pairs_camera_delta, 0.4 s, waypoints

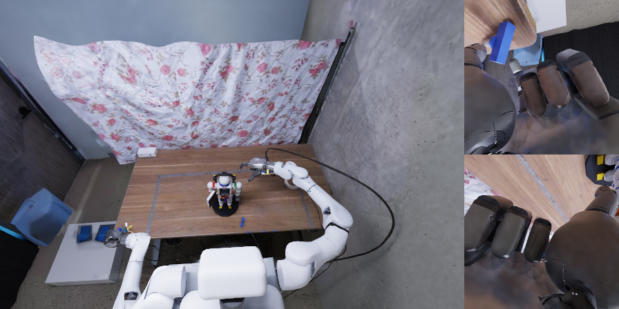R 94 121 1275, -35 57 74, 44 80 -41, 85, tips -56 -108 237, -60 -208 243, -20 -140 138, -1 -142 133, 16 -149 128. L -681 464 1223, -17 34 93, -92 29 -27, 34, tips -86 140 213, -86 189 218, -43 152 124, -25 150 119, -8 162 111. Camera 1284, 1 -65 -76

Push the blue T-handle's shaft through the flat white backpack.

R: position x=+0 y=+0 z=+0 grip=+1 thumb thumb_x=+0 thumb_y=-1 thumb_z=+0 index index_x=+0 index_y=+1 index_z=+0 | L: position x=-4 y=+1 z=+8 rotation rx=+0.1 ry=+0.0 rz=-0.1 grip=-21 thumb thumb_x=+5 thumb_y=+9 thumb_z=-3 index index_x=+6 index_y=-12 index_z=-2 middle middle_x=+0 middle_y=+0 middle_z=+0
